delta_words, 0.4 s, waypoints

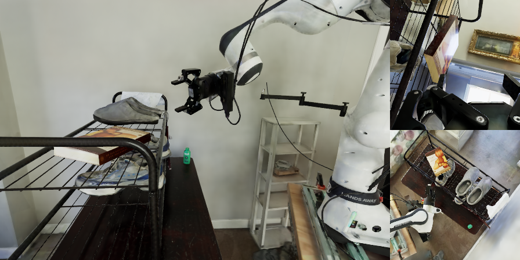R -63 67 603, -76 27 -59, -12 -95 -28, 88. Camera 510, 1 27 96, 100 -5 0

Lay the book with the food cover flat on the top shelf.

done
